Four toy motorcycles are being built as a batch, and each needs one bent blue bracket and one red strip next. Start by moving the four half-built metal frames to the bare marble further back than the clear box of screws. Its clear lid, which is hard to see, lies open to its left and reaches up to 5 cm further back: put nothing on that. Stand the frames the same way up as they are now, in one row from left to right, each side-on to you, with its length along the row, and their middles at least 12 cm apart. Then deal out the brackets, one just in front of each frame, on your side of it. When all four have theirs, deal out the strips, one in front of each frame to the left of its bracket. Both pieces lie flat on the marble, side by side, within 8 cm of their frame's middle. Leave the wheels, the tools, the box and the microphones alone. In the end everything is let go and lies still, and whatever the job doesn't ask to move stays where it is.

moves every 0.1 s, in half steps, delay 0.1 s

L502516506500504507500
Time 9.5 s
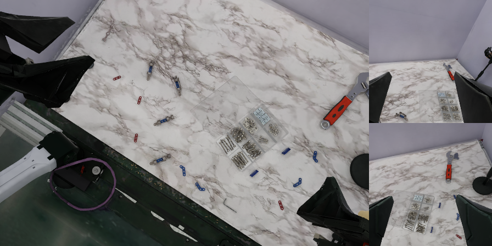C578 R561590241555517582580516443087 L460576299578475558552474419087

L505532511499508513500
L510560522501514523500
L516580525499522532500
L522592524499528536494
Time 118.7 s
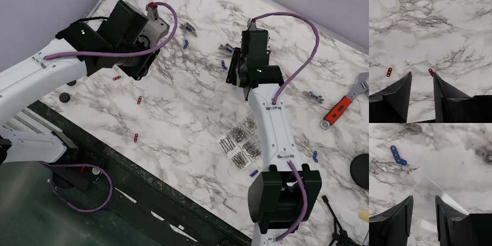C578 R540680322506586551598505479030 L468663323531589534573501431029

R542456421494524509500
R543462418492524510500
R543464415492524510500
R543462415492524510500
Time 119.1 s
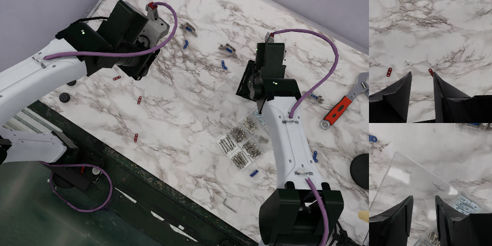C578 R547678310509589545594507467030 L468663323531589534573501431029

R540464415490522511500
R537466412489522512500
R535470409487522513500
R534474405487522513500
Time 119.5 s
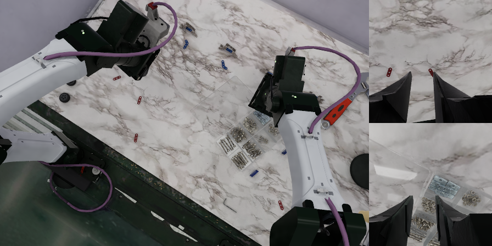C578 R555677298512591539589508455030 L468663323531589534573501431029

R530474402485520514500
R530474402485520514500
R530474405486520516500
R529478403485520514500
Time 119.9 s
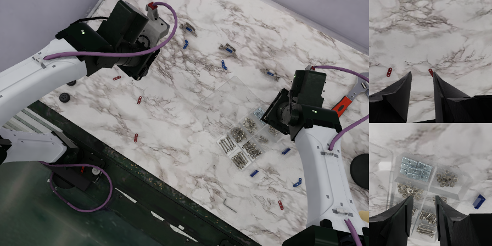C578 R562677286512594531583508444030 L468663323531589534573501431029

R529480401485520514500
R526480400484520515500
R524480399484520515500
R525480401484520515500
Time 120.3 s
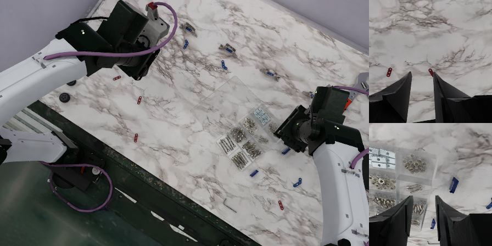C578 R570676273511596524575507435030 L468663323531589534573501431029

R524482399484520515500
R521482399485520517500
R521484399485518517500
R518486398485516517500
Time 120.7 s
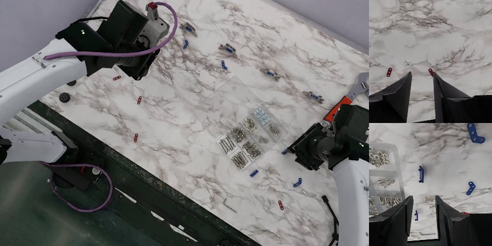C578 R577676261510598516566506425030 L468663323531589534573501431029

R515488405484514515500
R505488426487506513500
R498494437487504513500
R493498445489504512500
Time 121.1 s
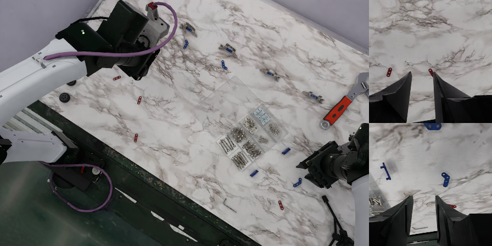C578 R583677250507599510557504418030 L468663323531589534573501431029

R493502445488506515500
R493502448490506514500
R490500459490504511500
R484504468489502512500
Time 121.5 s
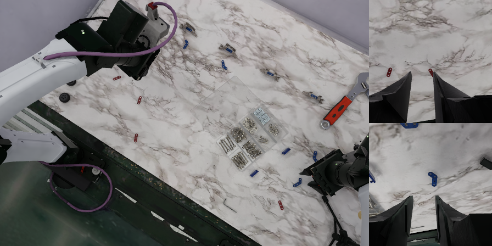C578 R586679244505600506552503415030 L468663323531589534573501431029

R483506473490500511500
R483510473489502512500
R484516472487504513500
R484520472487506513500
R484516475489506512500
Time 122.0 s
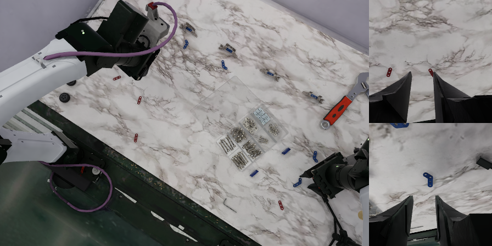C578 R586680243504600504550502414030 L468663323531589534573501431029

R483510477490504511500
R484504482492504510500
R485502484494502509500
R485500484494502509500
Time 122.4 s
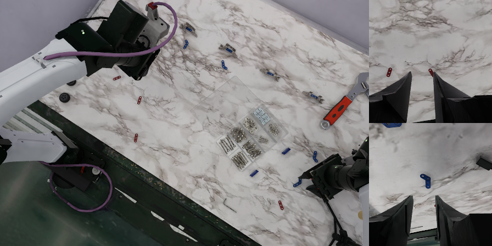C578 R586682242502600502549501413030 L468663323531589534573501431029

R485500484494502509500
R486500485494502509500
R486500485494502509500
R486500490495500508500
R491498494
R494498499
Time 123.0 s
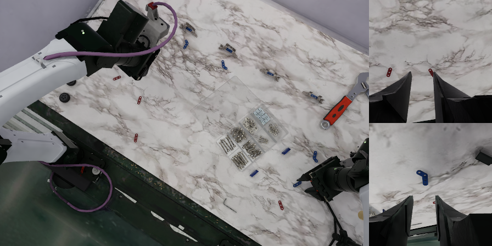C578 R584682240499600500548500412030 L468663323531589534573501431029

hold
hold
hold
R502500503
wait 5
R503512501
R502526499
R502526499
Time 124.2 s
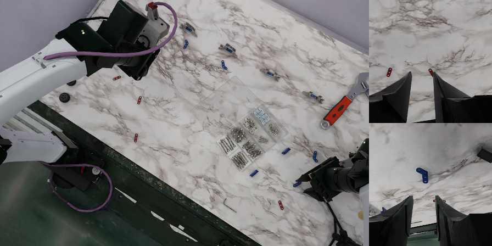C578 R584682240498600499548500412030 L468663323531589534573501431029

R502530499
R506528501
R506528501502502496500
R506522501
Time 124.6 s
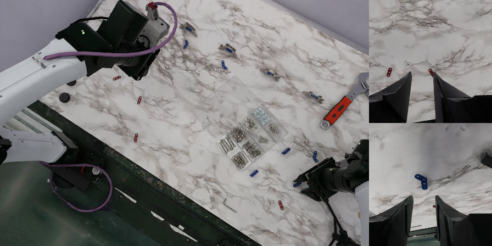C578 R583686239497600499548500412030 L468663323531589534573501431029

R506520501
R507518503
R506518501
R504520500
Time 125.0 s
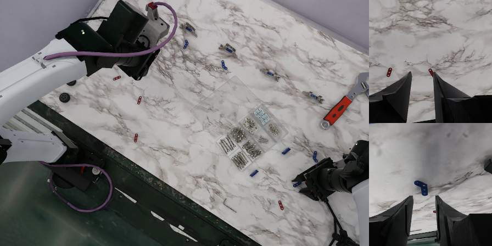C578 R583689239498600499548500412030 L468663323531589534573501431029

R504522500
R504518500
R504514500
R504514500
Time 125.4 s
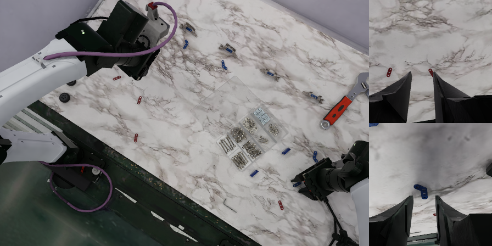C578 R583690239498600499548500412030 L468663323531589534573501431029

R504514500
R504514500
R504514500
R504514500
R504514500
R504514500
R504514500
R504514500
R504514500
R504514500
R504514500501500497470
R504514500501500497470
R504514502502500499482
R502514503503500498493
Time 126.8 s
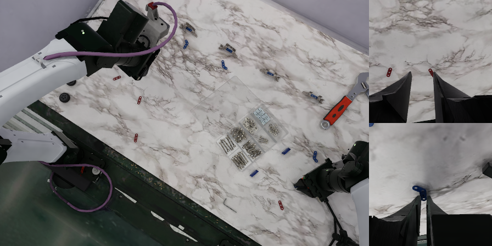C578 R584690238499600498548499412008 L468663323531589534573501431029

R500514504502500499493
R502514503502500499493
R502500503
R500486504
R500472504
R502458503
R502460503
R504462507
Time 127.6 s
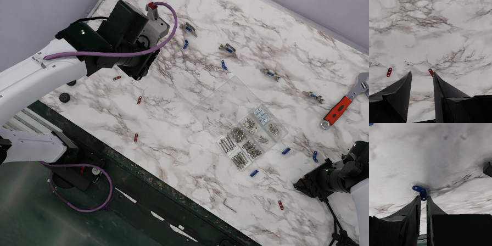C578 R584690238498600498548499412008 L468663323531589534573501431029

R505466508505500497493
R506466510507500496493
R509468511507500496493
R509470511507500496493
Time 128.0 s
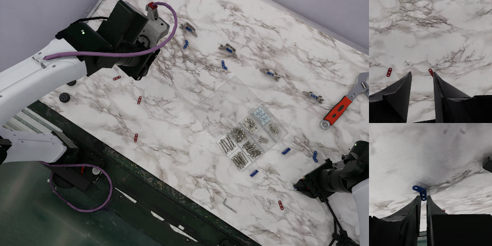C578 R583688238497600497548499412008 L468663323531589534573501431029

R507480507505500497493
R501492502
hold
R499504498
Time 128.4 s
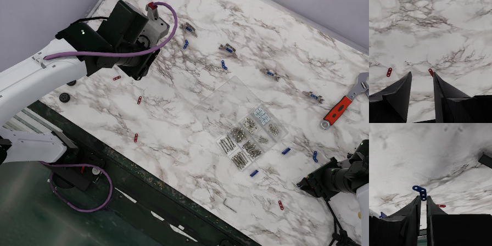C578 R584684239499600500548501412008 L468663323531589534573501431029

R499504498
R502504499
R502504499
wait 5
R499488503502496496493
R497472507504494495493
R493456526508486490493
R490440547512480485493
R486442571515476483493
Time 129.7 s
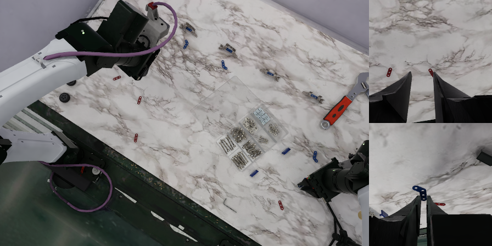C578 R584682240500600501549501413008 L468663323531589534573501431029

R482452583514476484493
R479472582510480486493
R481486581507484486493
R481498581506486487493
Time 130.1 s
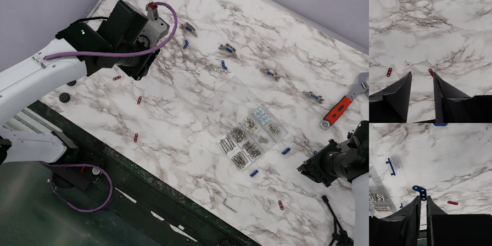C578 R581675253506599511560505420008 L468663323531589534573501431029

R483508585506486487493
R484508591507488486493
R489504597511488484493
R488502600513488482493
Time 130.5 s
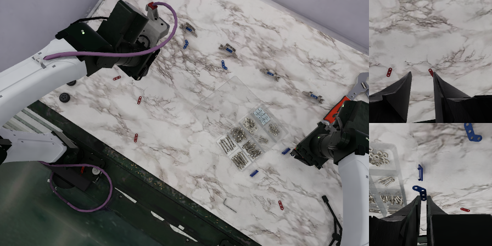C578 R577675264508599514567505426008 L468663323531589534573501431029

R488502600513488482493
R488504600513488482493
R488504600513488482493
R488504600513488482493
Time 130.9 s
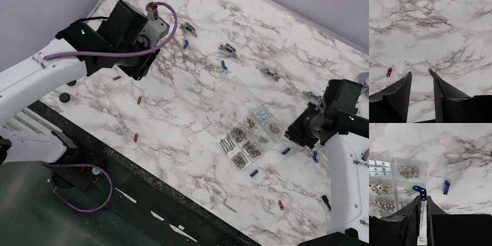C578 R574675278512597520573505432008 L468663323531589534573501431029

R488504600513488482493
R486502601514488481493
R486502601514486481493
R485502600514486481493
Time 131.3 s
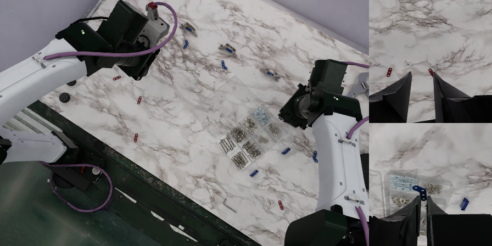C578 R571675291516595526578505437008 L468663323531589534573501431029

R485502602514486481493
R485510600514484481493
R485516595511482481493
R489516569509486485493
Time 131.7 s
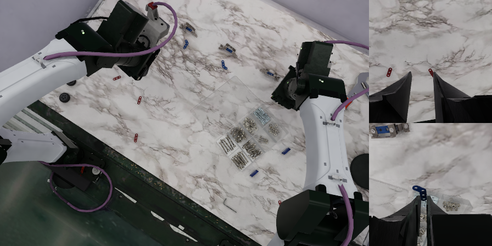C578 R568675305519592533582504442008 L468663323531589534573501431029

R493526556507488486493
R496530543506492487493
R499532546509492487493
R497528544509494487493
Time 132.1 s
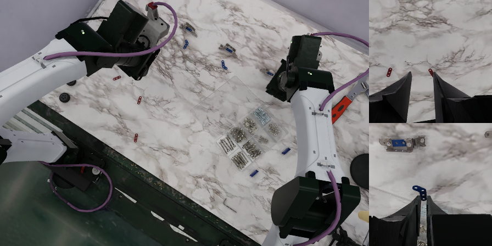C578 R567679310520592535584503446008 L468663323531589534573501431029

R496526538508494490493
R497522533508496490493
R499520529508496490493
R500518526508496490493
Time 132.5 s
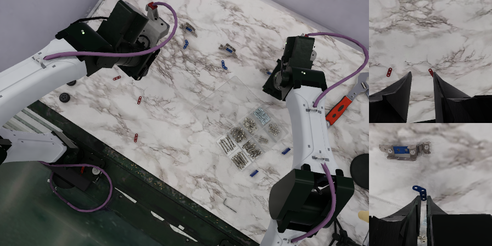C578 R566683313520591536585502447008 L468663323531589534573501431029

R498522523506496491493
R496530517504496491493
R496538512502496492493
R495538508500496493493
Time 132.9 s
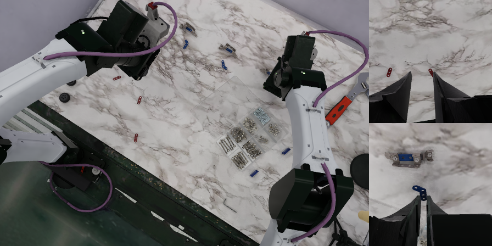C578 R567683315521590539585503447008 L468663323531589534573501431029

R494534506498496494493
R494528506498496494493
R494524506500496493493
R495522508500496493493
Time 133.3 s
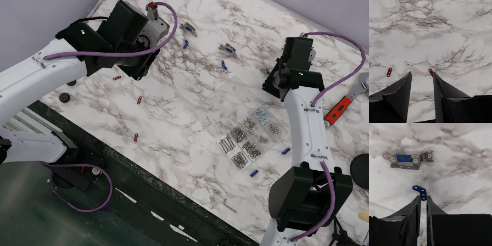C578 R567685315521590539585503447008 L468663323531589534573501431029

R494522506500496493493
R496520505498498494493
R497516502
R503508501
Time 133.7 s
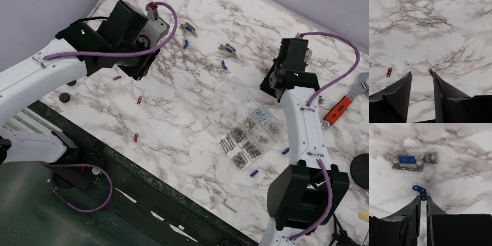C578 R566687316522589539586501449008 L468663323531589534573501431029

R504500500
R504496500
R503496501
R502496499
